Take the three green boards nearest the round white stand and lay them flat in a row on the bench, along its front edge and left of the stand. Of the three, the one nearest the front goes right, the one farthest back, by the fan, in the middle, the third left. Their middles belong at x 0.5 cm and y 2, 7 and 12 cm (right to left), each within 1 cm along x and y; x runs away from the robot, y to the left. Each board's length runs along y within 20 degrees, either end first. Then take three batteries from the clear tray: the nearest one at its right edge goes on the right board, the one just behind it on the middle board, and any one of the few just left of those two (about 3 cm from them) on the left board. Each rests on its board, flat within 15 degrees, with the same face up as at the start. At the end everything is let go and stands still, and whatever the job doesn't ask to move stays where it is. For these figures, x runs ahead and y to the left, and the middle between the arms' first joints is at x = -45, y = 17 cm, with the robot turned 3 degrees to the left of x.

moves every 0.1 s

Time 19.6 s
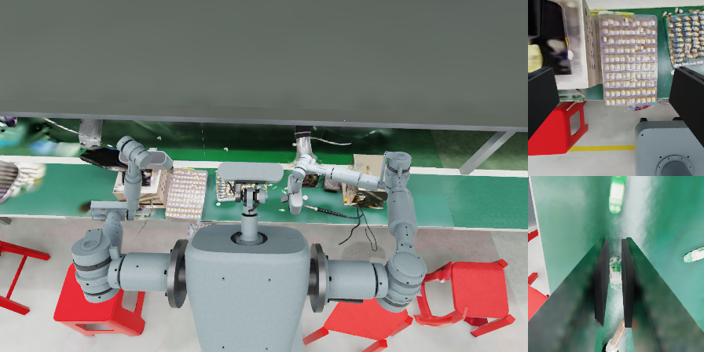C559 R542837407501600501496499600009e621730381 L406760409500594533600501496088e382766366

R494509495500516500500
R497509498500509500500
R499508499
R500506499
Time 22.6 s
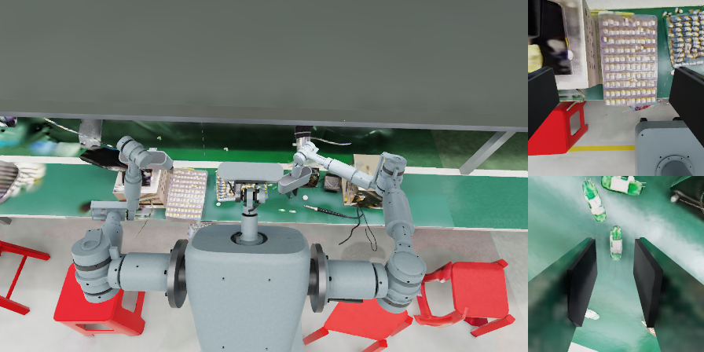C559 R543837425499600500588500548028e615734381 L406760409500594533600501496088e382766366

hold
R501504500
R501508501499500499500
R500509500
R499508500
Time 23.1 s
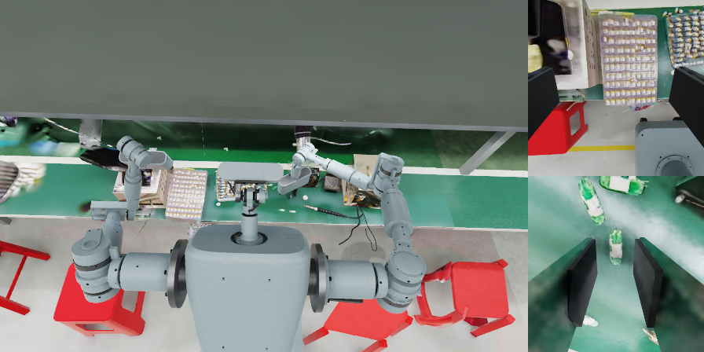C559 R543840425500600500588500548028e614736381 L406760409500594533600501496088e382766366

R500506500
R500504500
R500503500
hold
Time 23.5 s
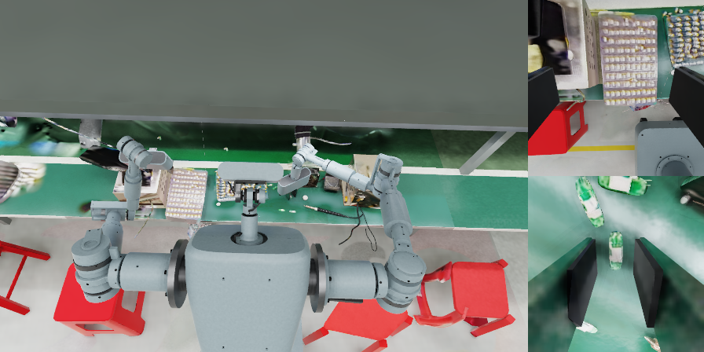C559 R543841425500600499588500548028e613736381 L406760409500594533600501496088e382766366

R500500500500500500480
R500500500500500500480
R500500500500500500494
hold
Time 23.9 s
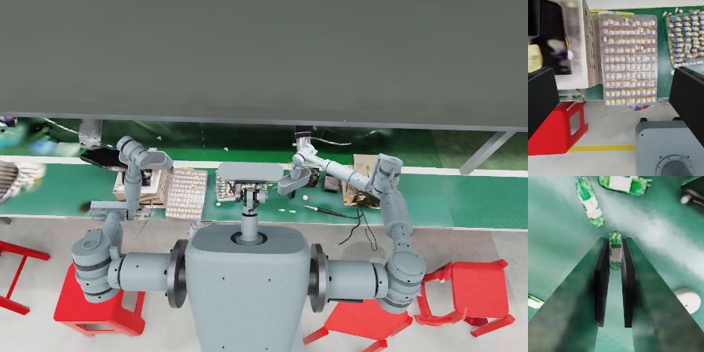C559 R543841425500600499588500548009e613736381 L406760409500594533600501496088e382766366

hold
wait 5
R500496499
R500491500
R496489497501492500500
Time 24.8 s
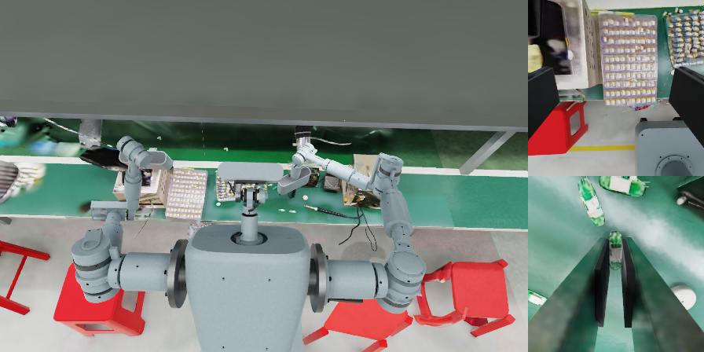C559 R542839425500600500586500551009e613735381 L406760409500594533600501496088e382766366

R492487494501485500500
R484489486500477500500
R476491481500470500500
R468495475500466500500
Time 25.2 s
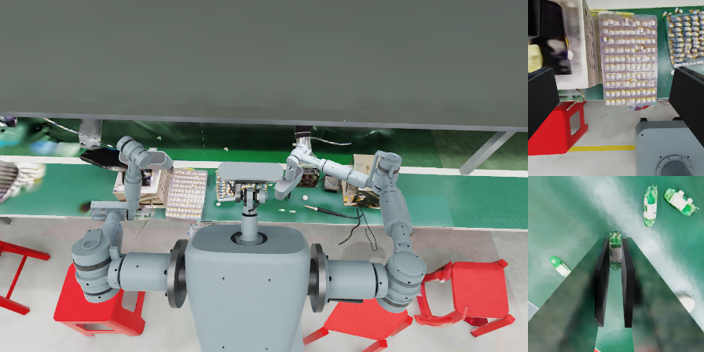C559 R534835419500600501561499579009e611733383 L406760409500594533600501496088e382766366

R464498471500464500500
R469503475500468500500
R473507479500471500500
R483510486500478500500
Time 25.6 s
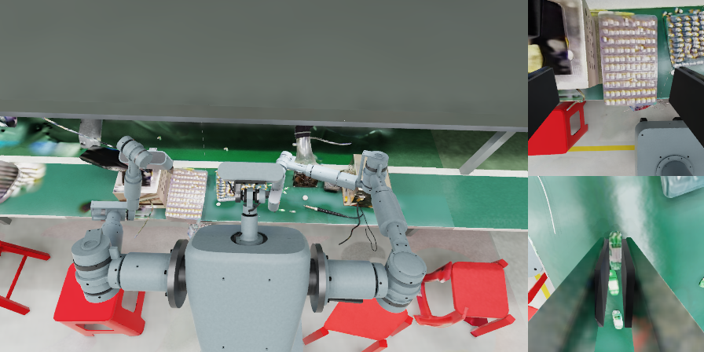C559 R521836408499600501518500598009e602733384 L406760409500594533600501496088e382766366

R491511492500485500500
R496510497500493500500
R499509499
R500506499
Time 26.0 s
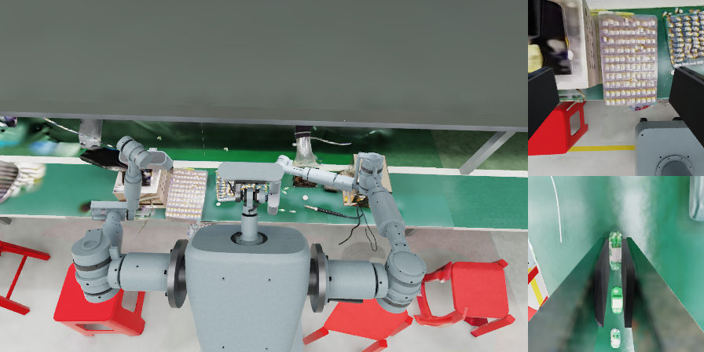C559 R520840407500600500508500600009e600735383 L406760409500594533600501496088e382766366

R501503499
R500501500500500500516
R500501500500500500516
R500500500500500500505
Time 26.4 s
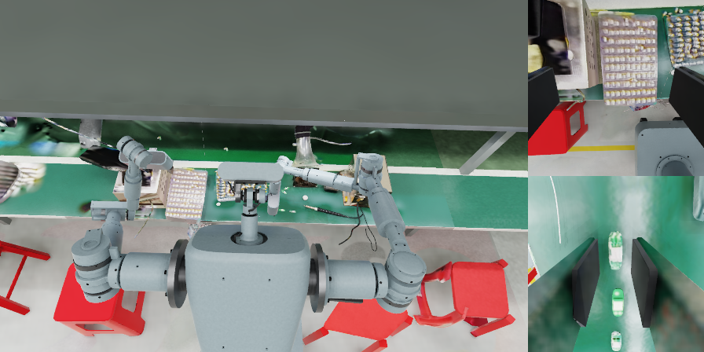C559 R520841407500600500508500600024e600735383 L406760409500594533600501496088e382766366

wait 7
R500496500
R500491500
R499489502500490500500
R499490504500480500500
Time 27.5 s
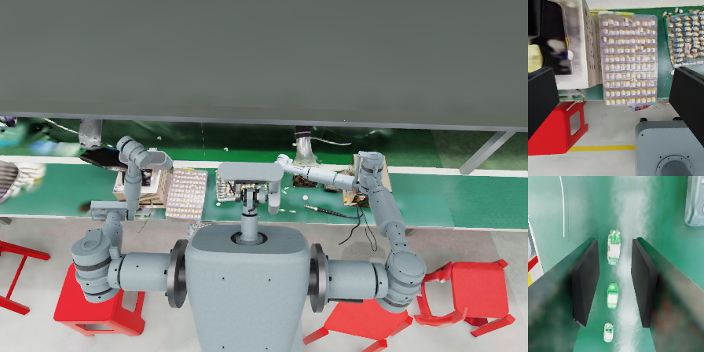C559 R520838408500600501497499600024e600733384 L406760409500594533600501496088e382766366

R496489509500470500500
R494488514500463500500
R491489520500459500500
R489491524500455500500
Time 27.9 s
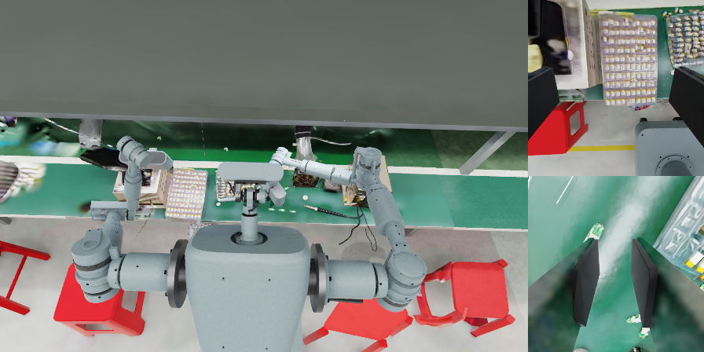C559 R517834414500600500440500580024e596729385 L406760409500594533600501496088e382766366

R487494525500455500500
R487496525500456500500
R489498522500460500500
R491500518500464501500
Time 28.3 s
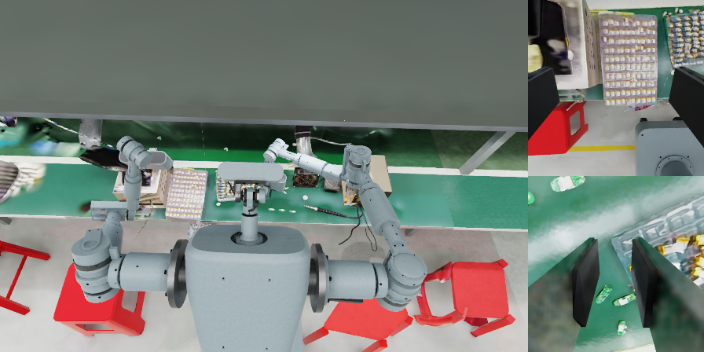C559 R513833424500600500404500527024e587727386 L406760409500594533600501496088e382766366

R493502512500473501500
R495503508500481500500
R497506504500490500500
R499509501
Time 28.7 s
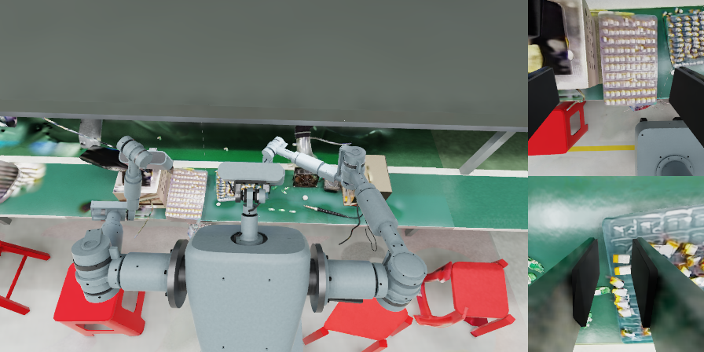C559 R512834428499600500400499503024e583728385 L406760409500594533600501496088e382766366

R500505499
hold
hold
hold
R498504501500502499500
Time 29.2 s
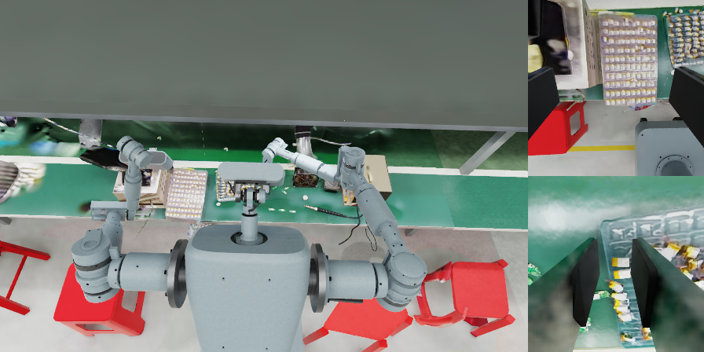C559 R511835428499600500400499504024e582729385 L406760409500594533600501496088e382766366

R497508501500505499500
R497508500500503500500
R499507500
R500505499
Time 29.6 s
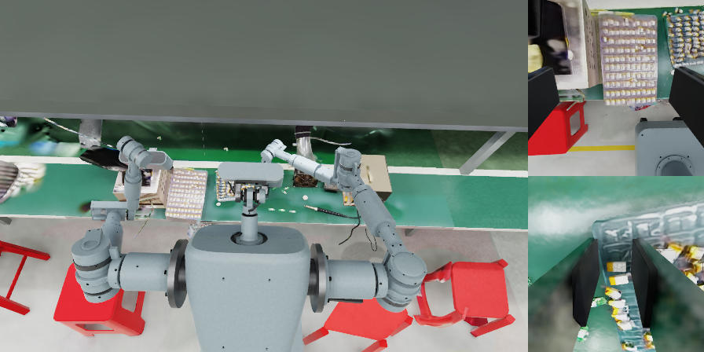C559 R510838428500600500400500507024e580730384 L406760409500594533600501496088e382766366

R500504499
R500502500
R500501500
R500501500500501500485
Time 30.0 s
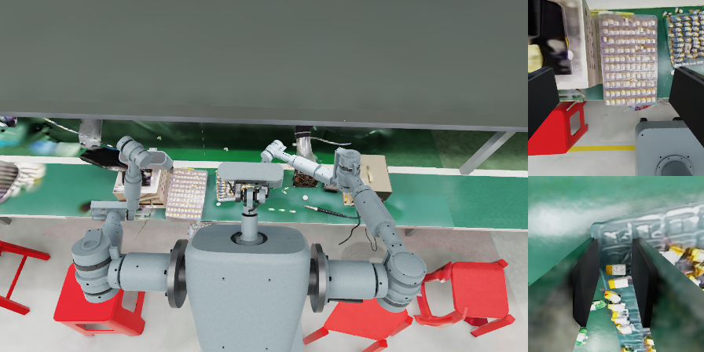C559 R510839428500600500400500507019e580731384 L406760409500594533600501496088e382766366

R500501500500501500485
R500500500500500500495
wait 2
R500500500500500500506
hold
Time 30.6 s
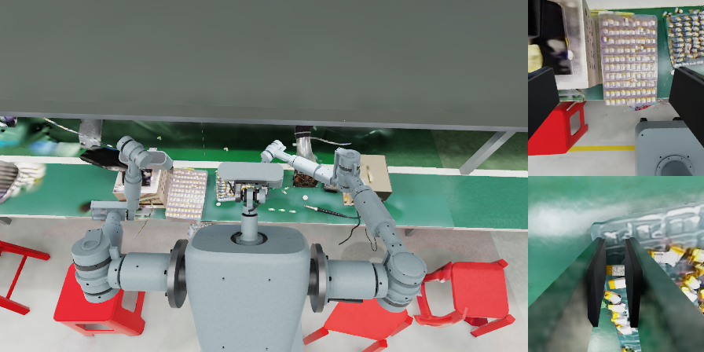C559 R510839428500600500400500507014e580731384 L406760409500594533600501496088e382766366

hold
hold
R500495500
R500491500
R507488498
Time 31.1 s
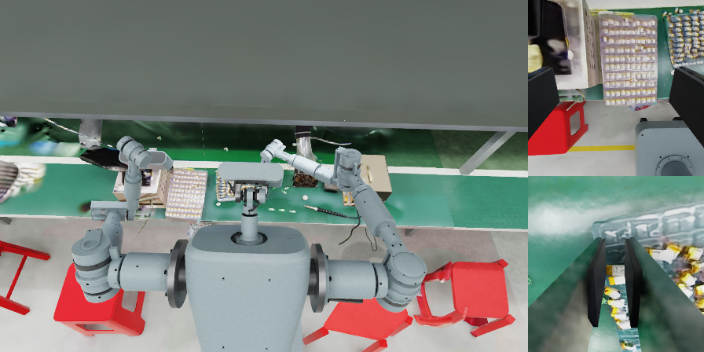C559 R511837427500600500400500507014e582730384 L406760409500594533600501496088e382766366

R514486495
R528489490
R539492485
R549497481501501500500
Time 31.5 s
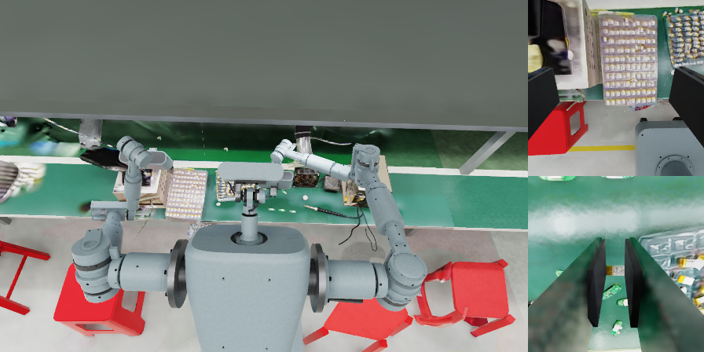C559 R523833422499600501400499508014e598726386 L406760409500594533600501496088e382766366

R556500477
R550504478
R541507481
R527509484
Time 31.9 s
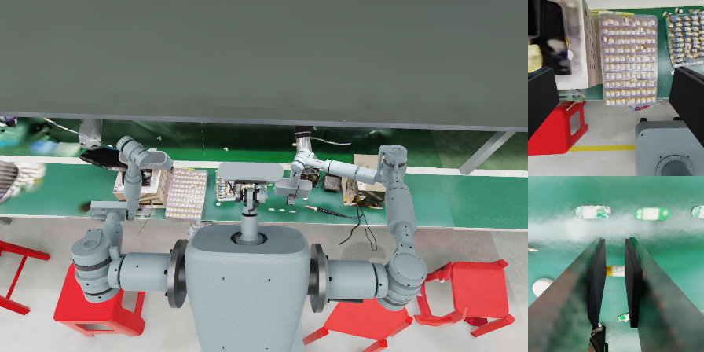C559 R541835413499600501400499508014e617724384 L406760409500594533600501496088e382766366

R514510487
R507506494
R503502499
R500500500
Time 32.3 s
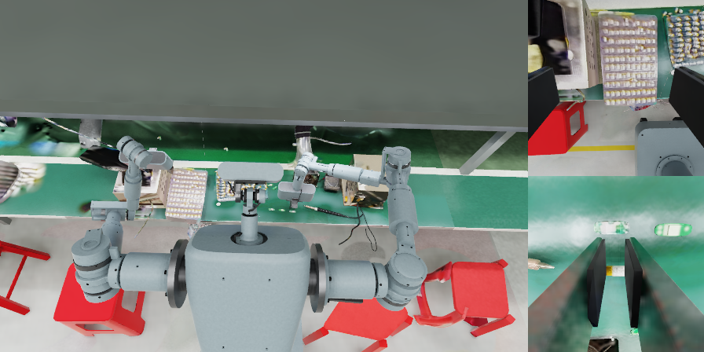C559 R544837410499600501400499508014e621724383 L406760409500594533600501496088e382766366

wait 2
R500502494
R500503487499501500500
R501504484
R501505484
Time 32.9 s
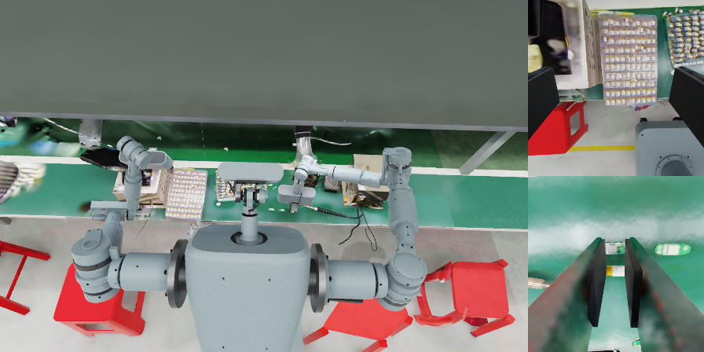C559 R544838405499600500400499510014e621725383 L406760409500594533600501496088e382766366

R501506488
R500506493
R500504497
R500503499
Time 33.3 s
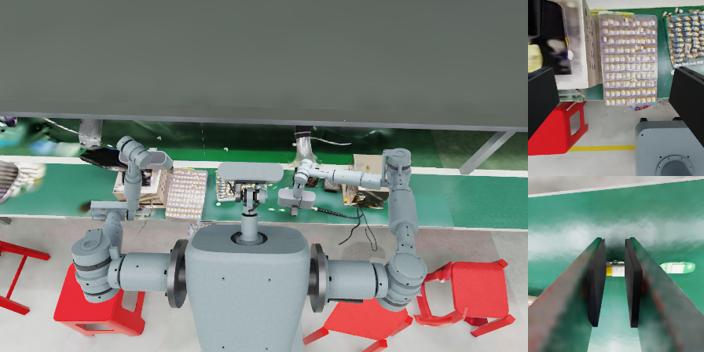C559 R544840402499600500400499509014e622726382 L406760409500594533600501496088e382766366

R500502500500500500514
R500501500500500500510
hold
hold
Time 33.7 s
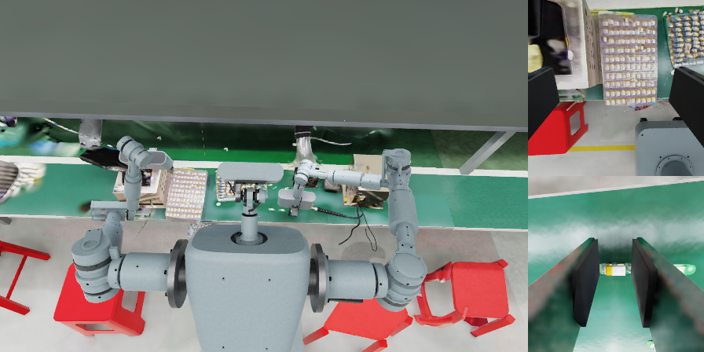C559 R544840402499600500400499509024e622726382 L406760409500594533600501496088e382766366

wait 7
R500495500
R500491500
R495488504500499500500
R491486507500498500500
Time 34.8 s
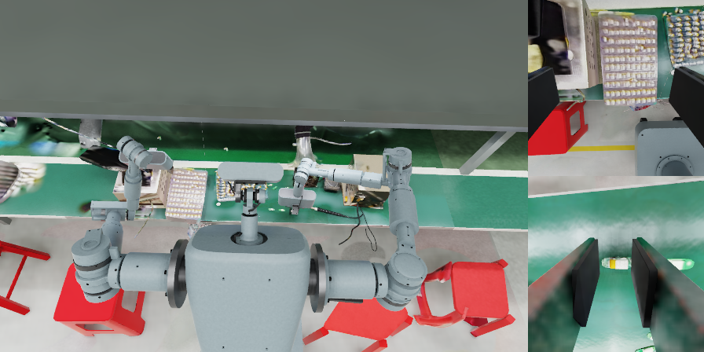C559 R544837403500600500400500508024e621724383 L406760409500594533600501496088e382766366

R481487515500496501500
R473489522500496500500
R466491528501496500500
R459492531501495501500
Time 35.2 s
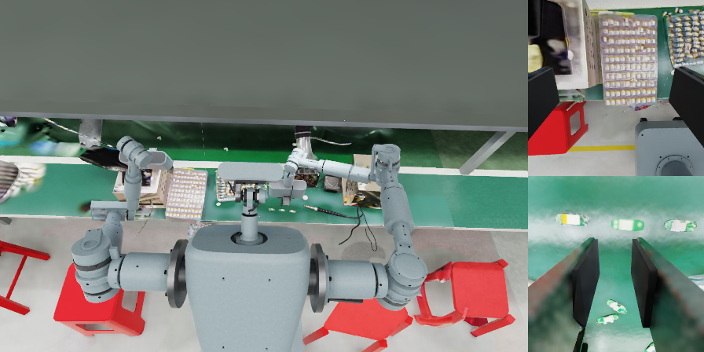C559 R532833413500600501400500502024e609724386 L406760409500594533600501496088e382766366

R458495532500495500500
R459498532500496500500
R464500528500496500500
R469502522500496500500
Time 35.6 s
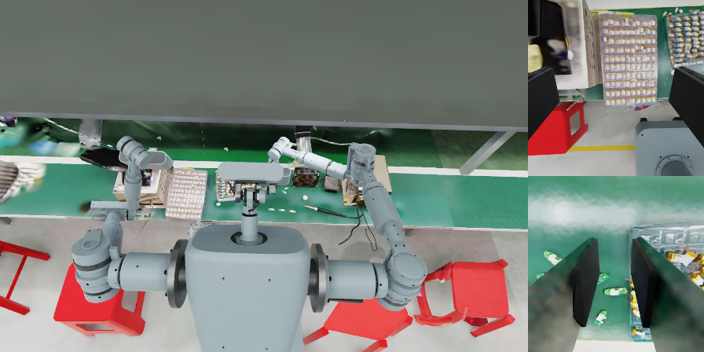C559 R516832427500600501400500494024e590726386 L406760409500594533600501496088e382766366

R478504515
R484506509500498500500
R492508504
R497509500
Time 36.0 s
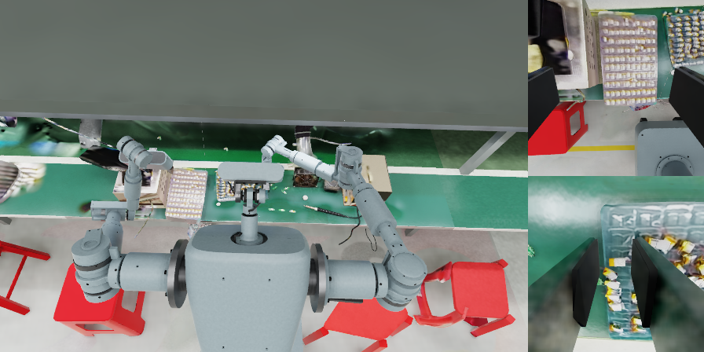C559 R511834430500600501400500492024e580727385 L406760409500594533600501496088e382766366

R500505500
hold
hold
hold
R499504501499502500500
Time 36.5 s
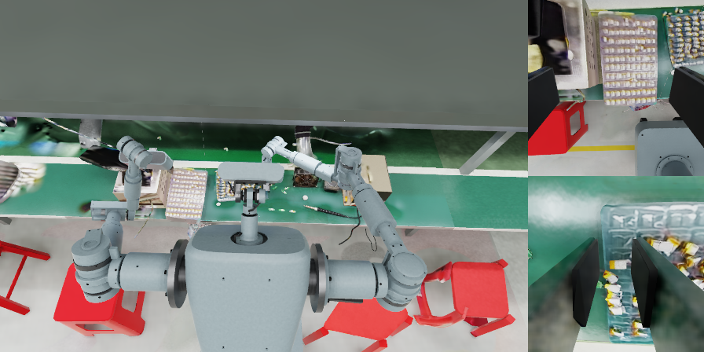C559 R511835430500600500400500493024e580728384 L406760409500594533600501496088e382766366

R499507503499504501500
R499508501
R500507500
R500505500
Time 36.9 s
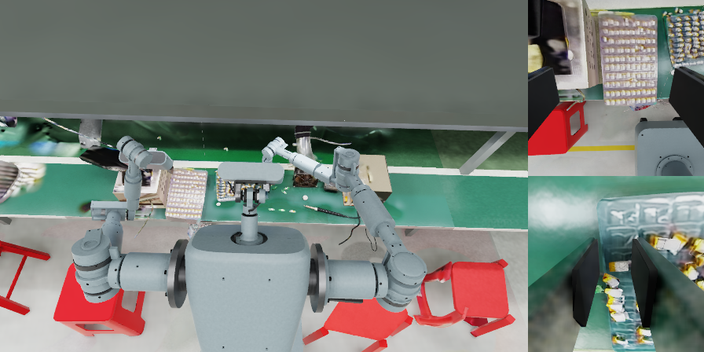C559 R511838431499600500400499496024e579730384 L406760409500594533600501496088e382766366

R500504500
R500503500
hold
R500500500500500500485
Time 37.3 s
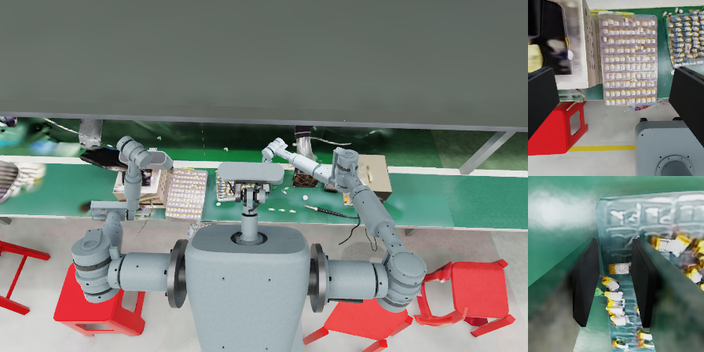C559 R511839431499600500400499496019e578731383 L406760409500594533600501496088e382766366

R499500500500500500485
hold
hold
hold
R500500500500500500506
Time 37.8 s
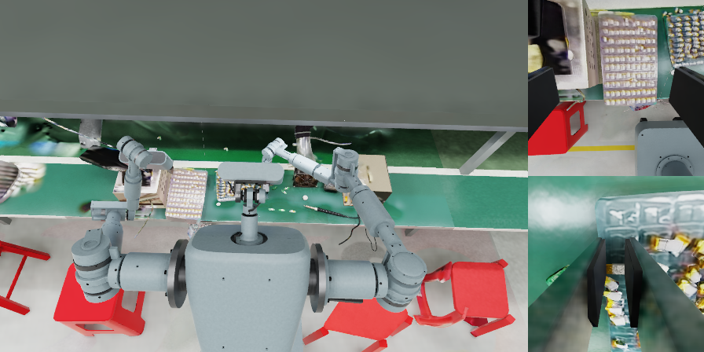C559 R511839431499600500400499496014e578731383 L406760409500594533600501496088e382766366

hold
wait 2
R500496500
R500491500500500499500
R504488497501501499500
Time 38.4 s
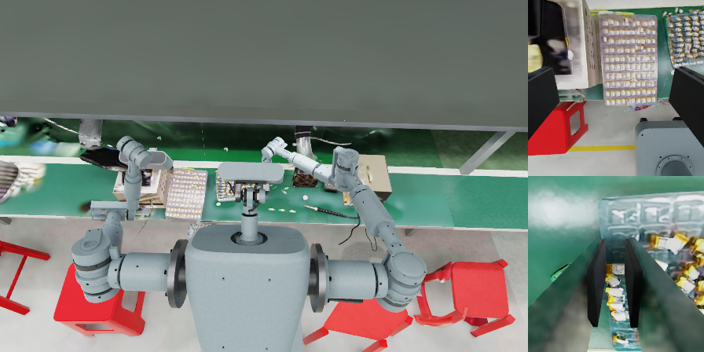C559 R511837431500600500400500496014e580730384 L406760409500594533600501496088e382766366

R508487494501502500500
R517489487500503500500
R526492481500504500500
R532497476500504500500
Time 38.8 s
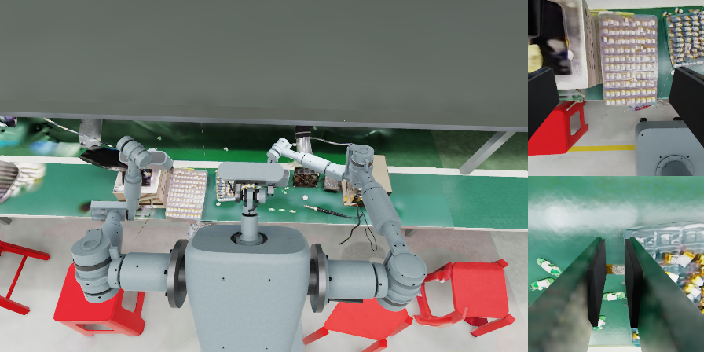C559 R518833424499600501400499501014e592726386 L406760409500594533600501496088e382766366

R535500472500504500500
R532504473500503500500
R526507478500503499500
R516508484500503499500
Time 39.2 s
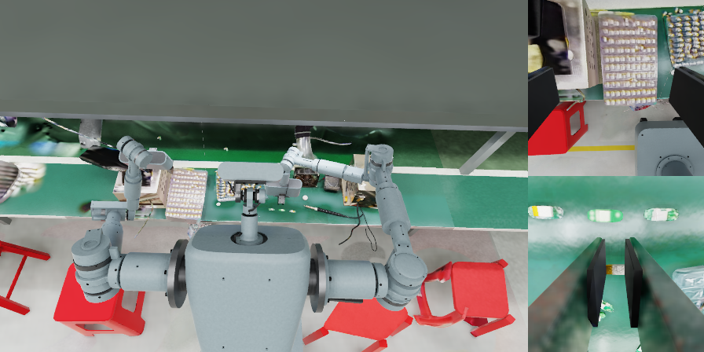C559 R530835413500600500400500507014e607725386 L406760409500594533600501496088e382766366

R508509488
R504506493e506507497
R501501498e504505498
hold
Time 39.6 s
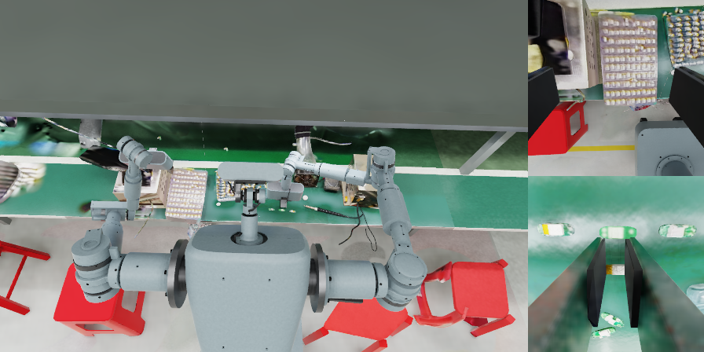C559 R532837410500600500400500507014e609727385 L406760409500594533600501496088e382766366

hold
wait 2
R499502494500501501500
R499503489
R499504487
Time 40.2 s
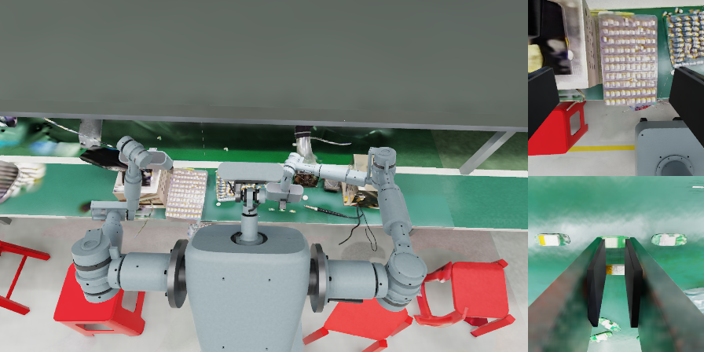C559 R531837408499600500400499508014e610728385 L406760409500594533600501496088e382766366

R498505486
R499506490
R499506494
R500505498
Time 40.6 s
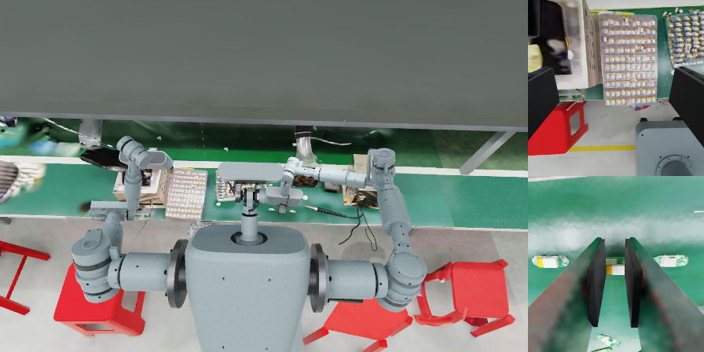C559 R530839404499600500400499508014e610729384 L406760409500594533600501496088e382766366

R500504499
R500502500500500500514
R500500500499500500510
hold
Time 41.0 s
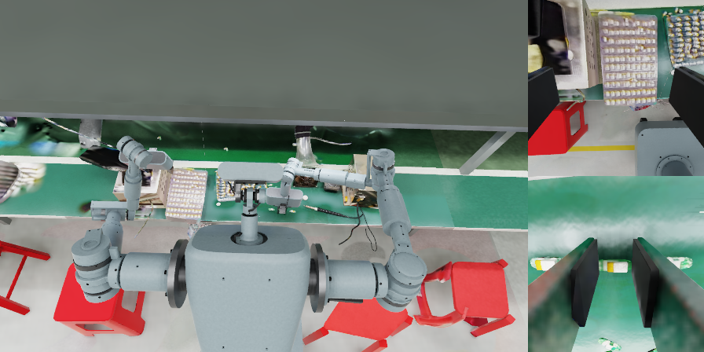C559 R531840404499600500400499508025e610729384 L406760409500594533600501496088e382766366

hold
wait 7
R500496500
R500491500501500500500
R495487506501502500500
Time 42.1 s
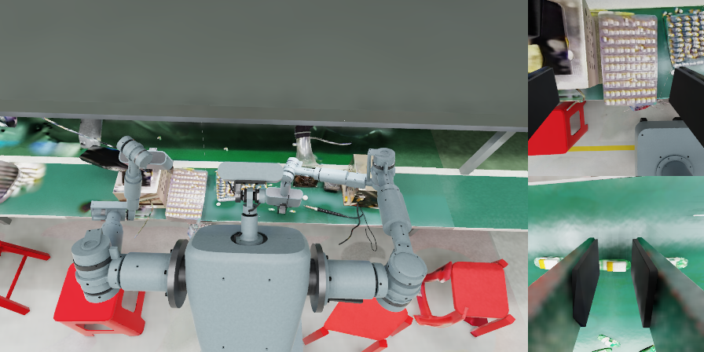C559 R530838404500600500400500508024e609728385 L406760409500594533600501496088e382766366

R490485510500504500500
R479486521500506500500
R470488530501508500500
R461490536501509500500
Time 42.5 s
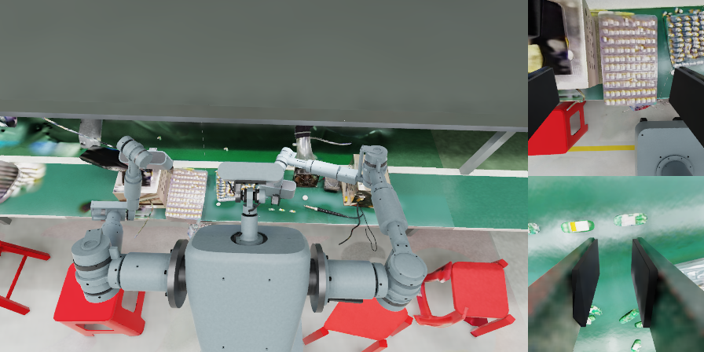C559 R521833415500600501402500518024e599727386 L406760409500594533600501496088e382766366

R456493541500509501500
R462498537500509501500
R468501530500508500500
R476503521500506500500
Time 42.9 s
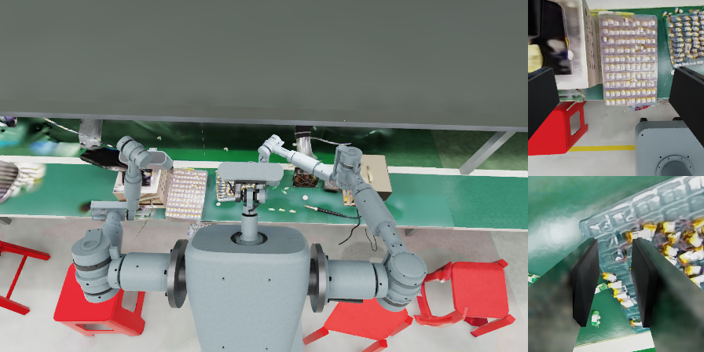C559 R506832430499600501405499530024e578728384 L406760409500594533600501496088e382766366

R482505513500504500500
R491508506
R499509501
R499505499
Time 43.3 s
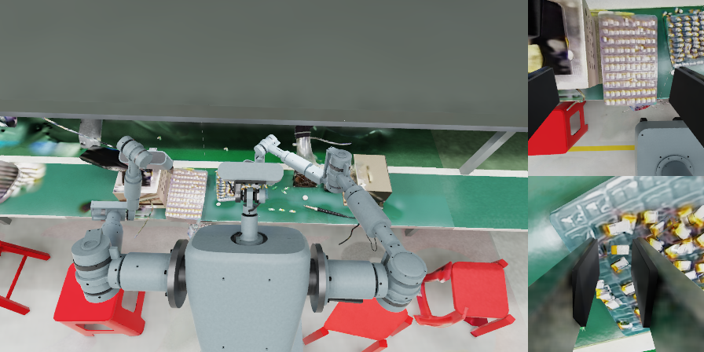C559 R503835433500600501405499533024e570729382 L406760409500594533600501496088e382766366

hold
hold
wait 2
R500504500
R498508500499501500500
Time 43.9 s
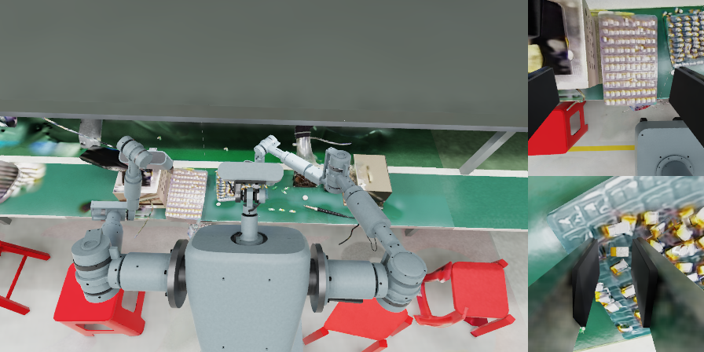C559 R503836433500600501406499533024e569730382 L406760409500594533600501496088e382766366

R498509499
R498508499
R500505500
R500503500
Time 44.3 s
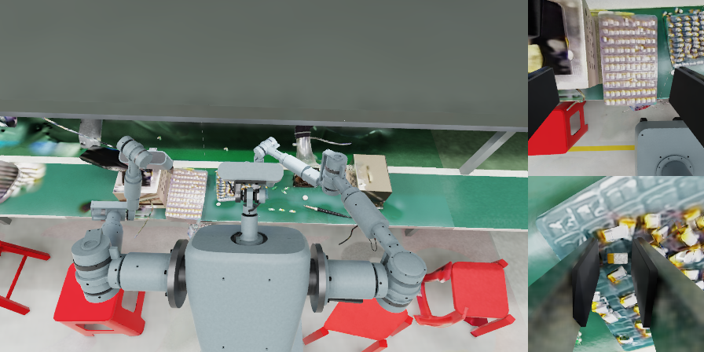C559 R503839432499600500406499534024e567731380 L406760409500594533600501496088e382766366

R500503500
hold
R500500500500500500485
R500500500500500500485
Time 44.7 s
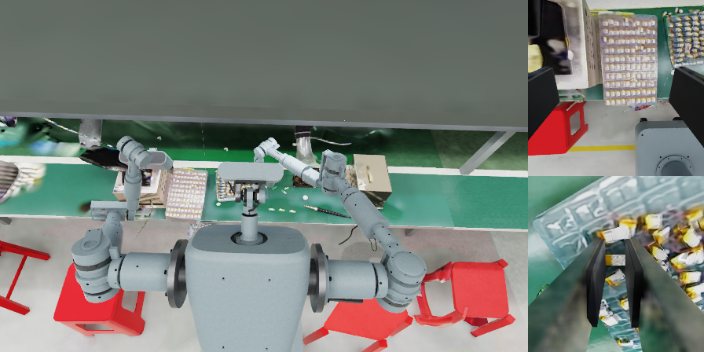C559 R503839432499600500406499534014e567732380 L406760409500594533600501496088e382766366

R500500500500500500495e500505498
hold
hold
R500500500500500500506
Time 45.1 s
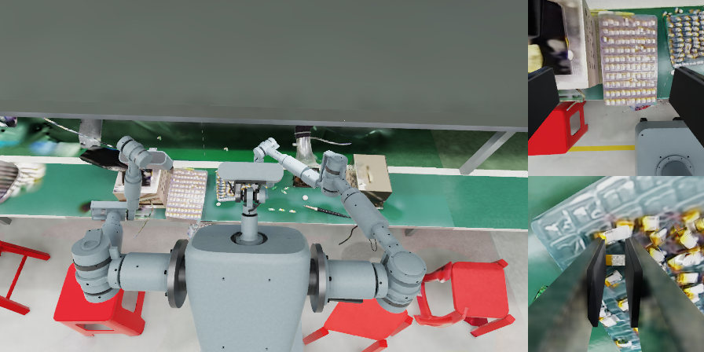C559 R502839432499600500406499534014e567733380 L406760409500594533600501496088e382766366

hold
hold
hold
hold
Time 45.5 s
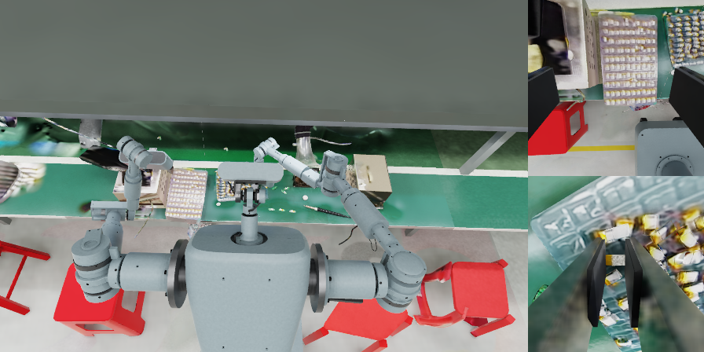C559 R502839433499600501406499534014e567733380 L406760409500594533600501496088e382766366

hold
R500496500
R500491500
R506487495500497499500
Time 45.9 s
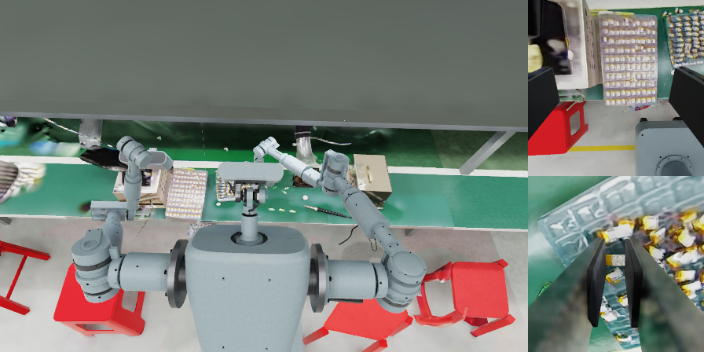C559 R502837432500600500405499532014e570732381 L406760409500594533600501496088e382766366

R511485490500494499500
R523490480500491500500
R532494471500489500500
R532500468500489500500
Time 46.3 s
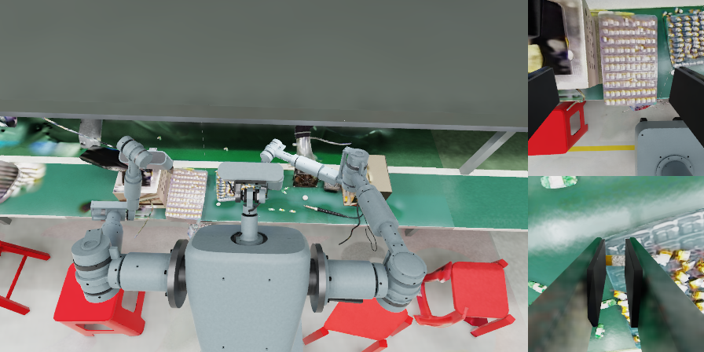C559 R512833422500600500402500518014e586731384 L406760409500594533600501496088e382766366

R530506469500490500500
R521509476500492500500
R513510483500494500500
R505506491500497500500
